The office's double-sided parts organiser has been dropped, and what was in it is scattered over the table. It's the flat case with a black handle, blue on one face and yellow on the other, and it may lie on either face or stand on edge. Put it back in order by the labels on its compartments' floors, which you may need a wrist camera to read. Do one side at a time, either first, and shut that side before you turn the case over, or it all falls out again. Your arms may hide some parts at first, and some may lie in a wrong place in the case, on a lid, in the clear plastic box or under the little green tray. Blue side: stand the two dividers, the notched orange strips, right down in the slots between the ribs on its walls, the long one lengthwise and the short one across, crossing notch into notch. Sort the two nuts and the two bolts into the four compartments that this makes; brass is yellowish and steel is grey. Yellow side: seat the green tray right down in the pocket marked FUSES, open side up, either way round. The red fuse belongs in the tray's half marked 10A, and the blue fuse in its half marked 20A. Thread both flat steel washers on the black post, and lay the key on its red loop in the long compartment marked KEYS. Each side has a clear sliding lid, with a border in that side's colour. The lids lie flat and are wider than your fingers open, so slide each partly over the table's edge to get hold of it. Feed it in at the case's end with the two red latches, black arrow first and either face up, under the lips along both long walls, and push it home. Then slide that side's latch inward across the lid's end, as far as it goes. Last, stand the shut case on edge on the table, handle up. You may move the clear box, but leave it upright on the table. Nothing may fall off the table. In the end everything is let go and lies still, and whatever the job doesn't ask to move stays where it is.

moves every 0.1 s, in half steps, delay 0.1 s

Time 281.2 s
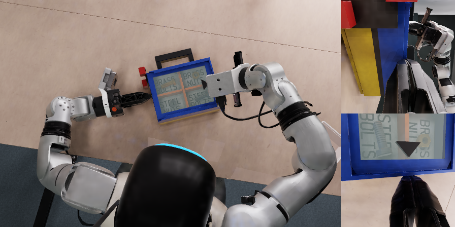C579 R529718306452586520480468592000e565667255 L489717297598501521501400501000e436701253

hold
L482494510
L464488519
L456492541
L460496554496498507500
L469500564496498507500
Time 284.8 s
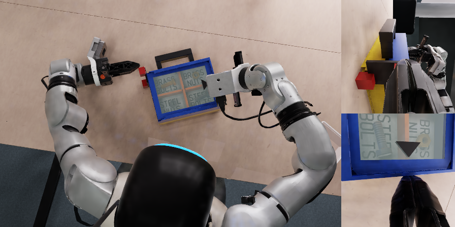C579 R529718306452586520480468592000e565667255 L481718316598503520502400502000e445690278

L508492479
L513486475
L514484477
L511484486
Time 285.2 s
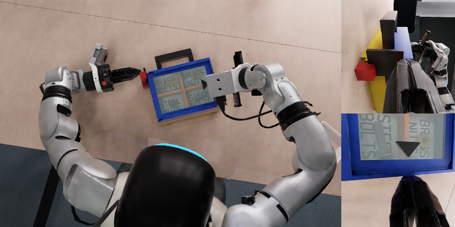C579 R529718306452586520480468592000e565667255 L482718312598503520503400502000e440692272

L508484498
L506488500
L504494501
L492470509
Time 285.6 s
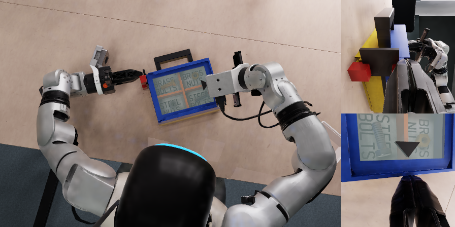C579 R529718306452585519480467592000e565668255 L483717311598503521503400501000e438693270

L480448517
L481454514
L488474510
L497492503
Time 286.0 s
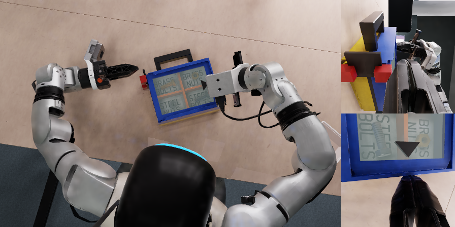C579 R529718306452585519480467592000e565668255 L481711313598502520501400501000e437691271

L497494503
L497494505
L497494505
L499496502
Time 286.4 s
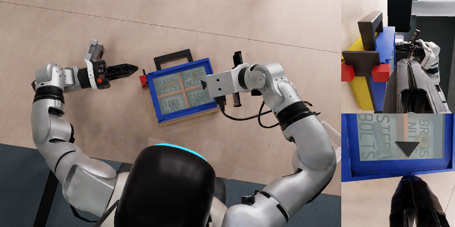C579 R529718306452585519480467592000e565668255 L481711313598501520501400502000e437691271

hold
hold
hold
hold
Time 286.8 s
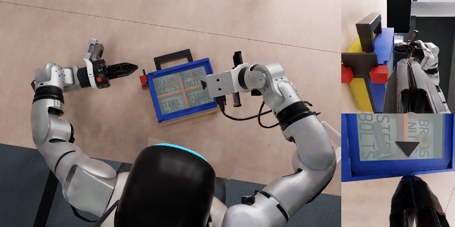C579 R529718306452585519480467592000e566667255 L481710313598501520501400501000e437690271

R513474500500504500500 L491502498510508512534
R525450499501506502500 L482504497519512521534
R545448491497520505500 L479510494527518534526
R559460482494530508500 L481510491529518533507
R567478471490538509500 L484508494531520532500
